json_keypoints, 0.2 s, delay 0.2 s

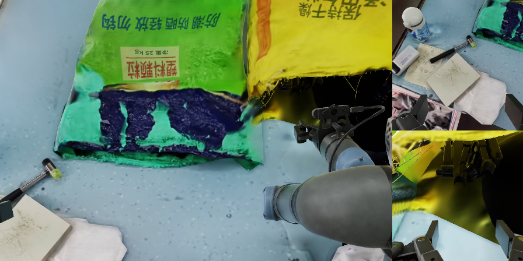R 572 -497 104, 77 -16 -62, -15 -99 6, 67. L 378 267 435, 50 0 -86, -2 -100 -1, 87. Camera -9 -7 1196, 50 -14 -85, -27 -96 0
{"right": {"points": [479.7, -477.9, 178.2, 578.6, -453.6, 101.2, 565.7, -539.6, 106.8]}, "left": {"points": [317.8, 266.7, 539.0, 377.2, 212.9, 434.8, 379.1, 320.1, 435.7]}}

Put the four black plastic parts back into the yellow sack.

{"right": {"points": [443.0, -452.7, 184.3, 545.2, -420.9, 107.9, 525.6, -526.5, 113.3]}}
